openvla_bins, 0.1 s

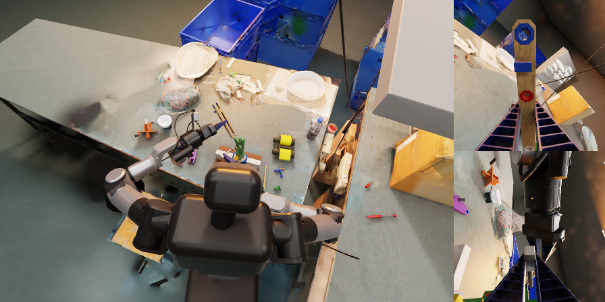R -14 23 1132, -67 -67 32, 5 -47 -88, 14. L -12 -144 1186, 77 -55 32, 40 4 -91, 20. Camera 1221, 1 -49 -87

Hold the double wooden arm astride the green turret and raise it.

129 129 131 128 129 129 0 128 128 128 128 128 128 0
